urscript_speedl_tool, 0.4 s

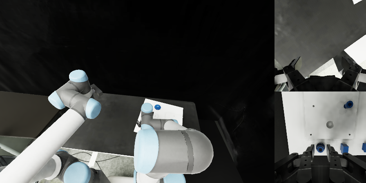R 83 923 484, 0 100 0, 95 0 -30, 27. L -273 657 472, 0 100 3, 71 2 -70, 85. Camera 964, 2 71 70, 100 -3 0

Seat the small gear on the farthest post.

speedl(in_tool([0.001, -0.001, 0.000, 0.00, 0.00, 0.00]), a=5) # right
rq_move(182) # right
speedl(in_tool([0.000, 0.000, 0.000, 0.00, 0.00, 0.00]), a=5) # left
rq_move(0) # left
